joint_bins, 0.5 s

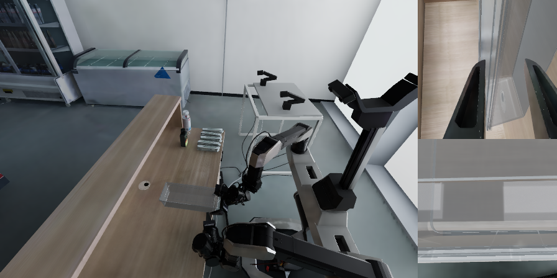R joints 46 166 -93 -36 -42 26, 456 2 15, 82 -3 -57, -4 -100 0, 103. L joints -9 164 -81 -63 -67 115, 470 106 75, 20 -96 -17, -5 16 -98, 23. Camera 422 538 864, 8 -78 -62, -99 -11 0

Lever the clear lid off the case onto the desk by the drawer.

128 128 128 128 128 128 169 125 135 121 122 129 126 54
